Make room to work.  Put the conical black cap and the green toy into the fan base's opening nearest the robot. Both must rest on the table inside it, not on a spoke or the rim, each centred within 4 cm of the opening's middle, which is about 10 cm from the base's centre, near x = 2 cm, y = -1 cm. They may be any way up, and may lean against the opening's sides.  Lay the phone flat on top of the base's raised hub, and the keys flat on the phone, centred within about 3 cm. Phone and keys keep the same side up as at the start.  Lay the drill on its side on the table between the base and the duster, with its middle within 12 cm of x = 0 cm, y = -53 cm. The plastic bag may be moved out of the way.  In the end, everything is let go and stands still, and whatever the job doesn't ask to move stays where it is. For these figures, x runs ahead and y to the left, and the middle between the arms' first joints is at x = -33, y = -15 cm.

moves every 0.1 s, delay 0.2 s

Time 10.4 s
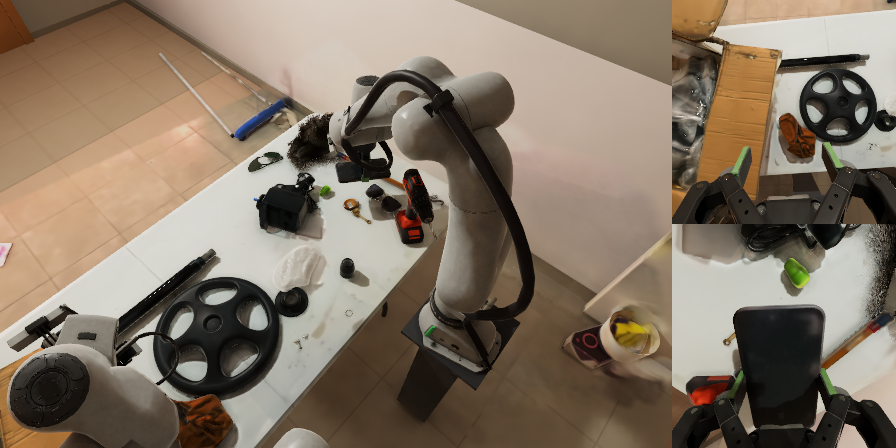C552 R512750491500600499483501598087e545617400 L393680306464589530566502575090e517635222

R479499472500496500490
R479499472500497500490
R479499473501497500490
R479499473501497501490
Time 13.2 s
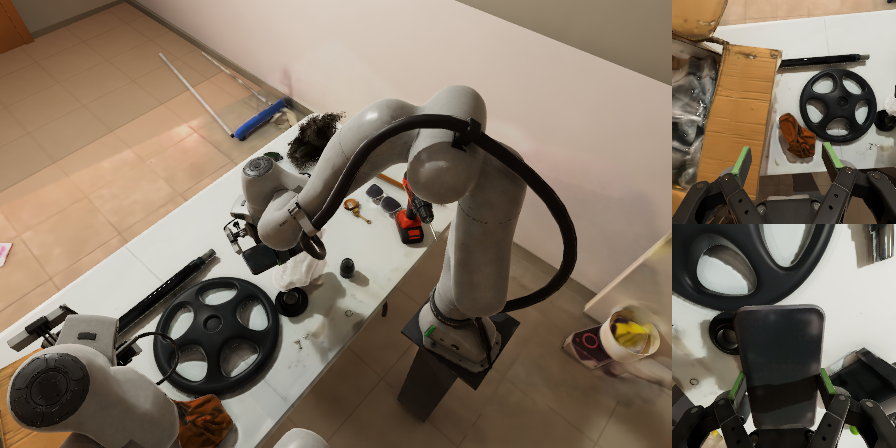C552 R448750412500600500446500584087e538615381 L393680306464589530566502575090e517635222

R478499473500496500490
R479500474500497500490
R478500474500497499490
R478500474500497499490
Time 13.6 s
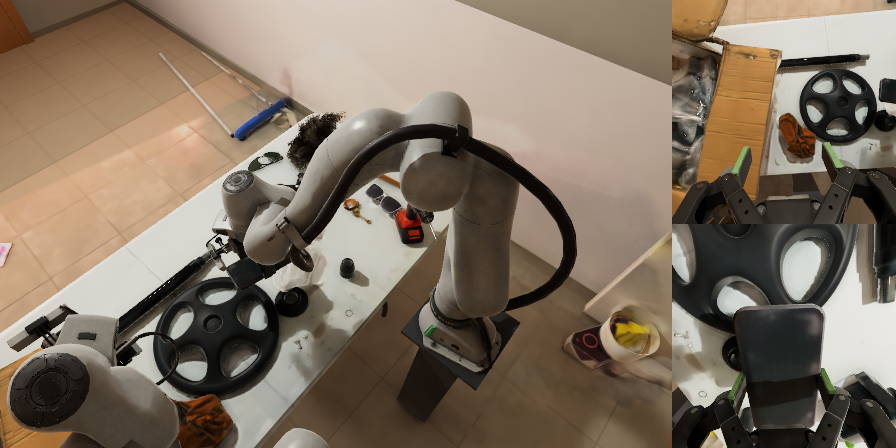C552 R437750399500600500440500580087e532617378 L393680306464589530566502575090e517635222

R478500474500496499490
R477500474500496500490
R478502474500497500490
R478503474500496500490
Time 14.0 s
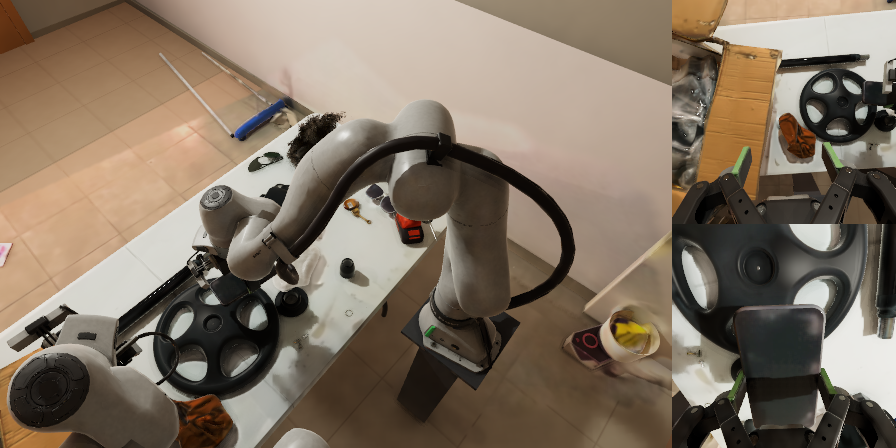C552 R429750390500600500436500577087e527620376 L393680306464589530566502575090e517635222

R479506474500496500490
R478507474500497500490
R487504486
R489505488
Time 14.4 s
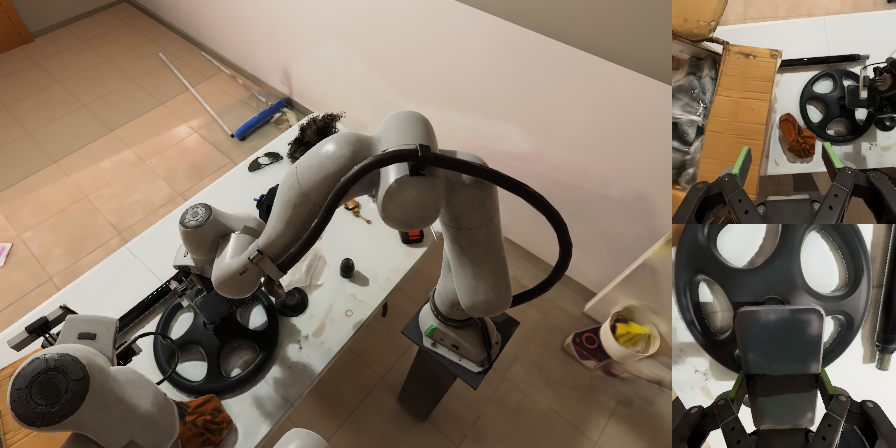C552 R420753378499600499431500573087e522623374 L393680306464589530566502575090e517635222

R490505488
R487508483
R492505490
R494503496
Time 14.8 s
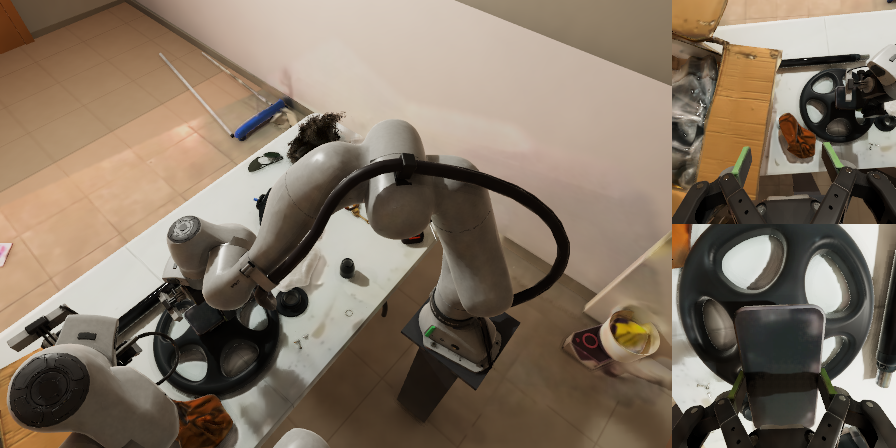C552 R415756372499600499431500573087e517627373 L393680306464589530566502575090e517635222

R495503495
R494505492
R495505493
R495502496
